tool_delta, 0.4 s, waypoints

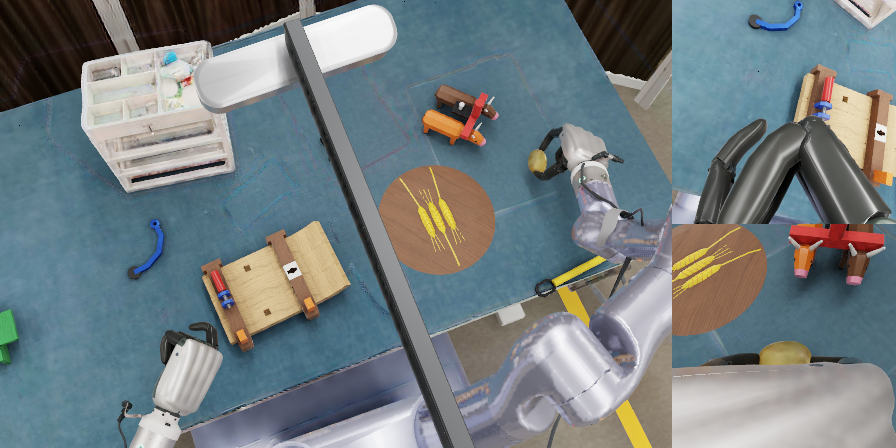R 377 1204 576, -63 77 14, 27 4 96, 44, tips -15 93 120, -32 125 144, -31 74 86, -43 74 67, -58 71 57. L -236 1111 233, -16 79 59, 72 -32 61, 27, tips 20 96 117, 44 115 141, 34 77 77, 47 83 63, 62 81 51. Camera 1262, 0 94 35, 100 0 0

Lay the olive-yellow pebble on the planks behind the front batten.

R599400567517499482456t500500500m500500500 L500500500500500500503t500500500i500499500
